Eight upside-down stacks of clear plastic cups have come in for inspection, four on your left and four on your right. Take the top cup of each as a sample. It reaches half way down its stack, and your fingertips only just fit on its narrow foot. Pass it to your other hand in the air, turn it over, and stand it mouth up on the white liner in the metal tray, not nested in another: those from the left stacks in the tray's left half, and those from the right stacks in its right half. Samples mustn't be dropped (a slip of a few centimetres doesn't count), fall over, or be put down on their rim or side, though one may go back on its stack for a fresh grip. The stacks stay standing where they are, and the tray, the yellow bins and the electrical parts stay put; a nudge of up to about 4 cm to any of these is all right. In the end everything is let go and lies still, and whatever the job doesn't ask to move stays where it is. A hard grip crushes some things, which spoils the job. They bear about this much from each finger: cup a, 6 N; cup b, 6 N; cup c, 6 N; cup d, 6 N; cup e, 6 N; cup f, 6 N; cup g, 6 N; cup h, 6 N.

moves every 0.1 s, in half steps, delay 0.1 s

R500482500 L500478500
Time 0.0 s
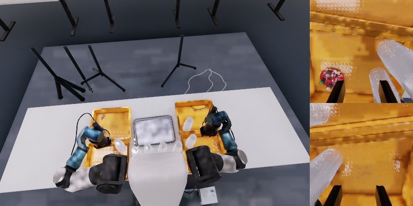C559 R593797352492599488600507493048e610742297 L405795337505600500598495520048e382729275

R500464500 L500456500
R502432504e533450511 L498444502
R502410504e547420514 L498442500e479448506
R502432502502498500472 L500464502502506500500e482450503
R496462502502500502472 L498488502504510500500
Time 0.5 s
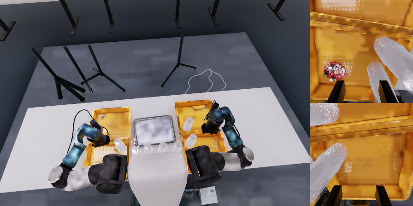C559 R592782353491599488599508494037e616732299 L405783337505600501598495519048e380723275

R494482500500502502484e518464501 L502500498502506500500
R488492503502500504500e520458502 L502500498506514500500
R484500501500500506500 L504502500508524499500
R478502500499502510500 L504502498510524497500e500490480
R476500504501502510500e508480501 L504500500510524497500e500492480
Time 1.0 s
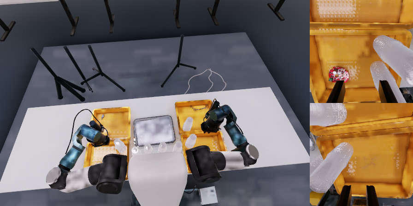C559 R589779353486598489599513493021e619726300 L406783337506600505600494505048e379720273

R475500506501502510500e512470501 L502500498508526499500
R480502500501502508500 L504500500510526499500
R478502502501502510500 L504500498510526499500
R476500502501502512500e506482500 L504500498510526499500
R475500506501502512500e508476503 L504500500510526497500
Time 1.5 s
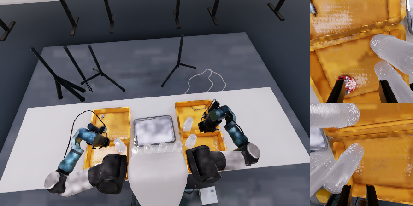C559 R582779355476597491597523491021e619724300 L406783337509599512598493479048e380720268

R480502500499502508500 L504500500510524497500
R476502502501502510500 L504500498510524497500
R473500506503500512500 L504500498510526499500
R473500506501500512500e500500502 L504500500510526499500
R473498506501502510500e500498502 L506500500510526497500
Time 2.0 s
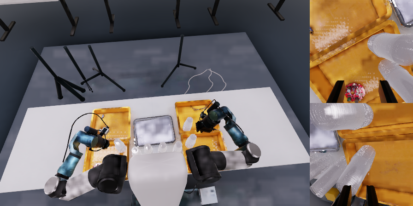C559 R575779356465593493593534490021e620723300 L407783337515597519588495452048e381720263

R476496504501502508500 L510496499508522497500
R473492506501502508500 L512494497506518498500
R473490506501500508500 L514492499506516498500
R459478507501500508500 L532478497508518499500
R445464510501502510500 L552464496510524497500
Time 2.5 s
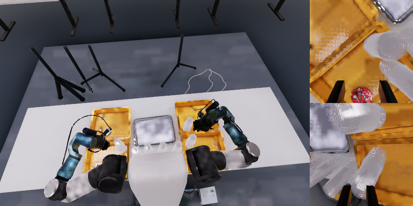C559 R569777357460591494591540489021e619724301 L411781337520595522579498438048e381720261

R449466510503500508500 L548468496508522499500
R461474507502498506500 L536474497506514498500
R478486502 L520486500502508500500
R492496501 L506494500
hold
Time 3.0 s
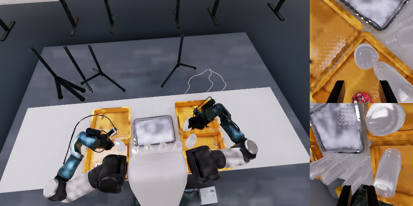C559 R560771359455589495589545489021e618724305 L419775336524594524570500428048e381720261

hold
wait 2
R494500500 L504502502
R492502501 L508504505
R484504503 L513508511
R478504504 L517510513
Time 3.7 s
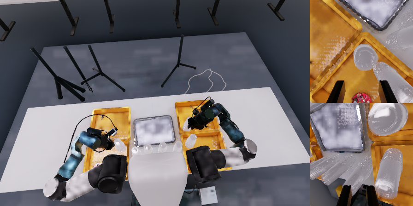C559 R559772359455589494589545489021e617725306 L421776337524594523570500428048e381720263

R476504504 L519512514
R475504506 L519512514
R475504506 L517510513
R474504504 L517510515
R476504504 L517512515
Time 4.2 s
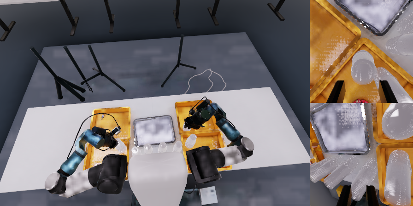C559 R553773360455589494589545489021e615727310 L425778340524594523569500428048e380720268

R475504506 L517512515
R475504506 L517512513
R474504504 L517510513
R474504504 L517512513
R473504506 L515512513
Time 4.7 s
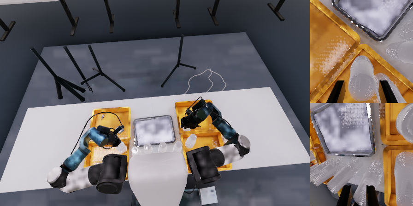C559 R546774361455589494589545489021e613729314 L430781344524594523569500428048e380722274

R475504506 L508516507
R480504504 L502518502
R486504503 L500514500
R486504503 L500510500
R486502505 L500512500
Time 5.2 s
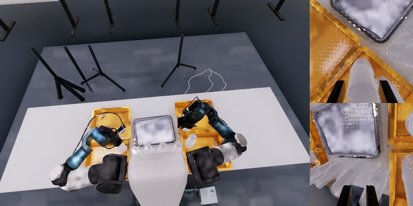C559 R541775362455589494589545490021e610731316 L431784344524594523569500428048e380724276

R486502505 L498512500
R492502503 L498508498
R494502502 L500504500
R492502503
R494502502 L500502500502500498495
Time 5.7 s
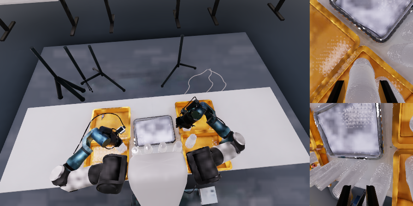C559 R539775363455589494589545490021e609732318 L431786344524594523569500428048e380725275

L500502500502500498495
hold
hold
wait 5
R500490500 L500490500
R500478500 L500480500
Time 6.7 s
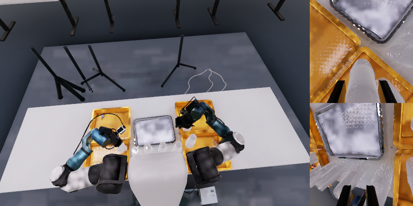C559 R538775363455589494589545489021e608732318 L431786344525594524569500428047e380725275

R500470502 L500472500
R502470504 L498472500
R502480502 L498482500
R502490502 L500492502
hold
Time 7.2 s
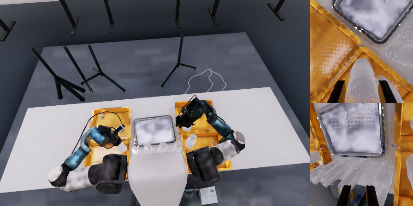C559 R538771363454589494589545489021e609730320 L431781344525594524569500428047e380723275

hold
hold
hold
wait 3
R498500500 L500488500
R496498502 L500476500
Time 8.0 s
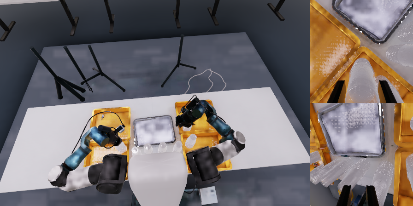C559 R539770363455589495589545489021e609730320 L431780344525594524569500428047e380722275

R496498502 L498474500
R494498500 L498474500
R494498500 L498472500
R494498500 L500472500
R494500500 L500472500
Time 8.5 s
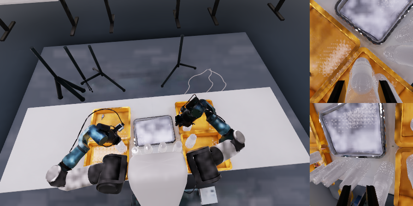C559 R538769364455589495589545490021e608730321 L431773344525594524569500428047e379719276

R492500499 L498472500
R492498499e504490502 L498470502
R494498500e504490502 L500472500
R498498500 L500474502
R496500500 L500472502
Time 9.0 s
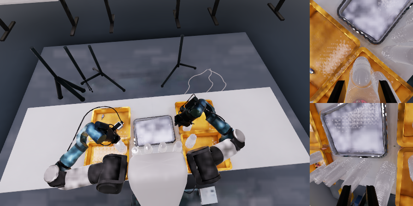C559 R536768364454589495589545490021e608729322 L431766344525594524569500428047e378716277

R494500500 L498470502
R494498500 L500470502
R494498500 L500478502
R490500499502502504500 L502488502496496498500
R486502501501502508500 L502494504492492493500
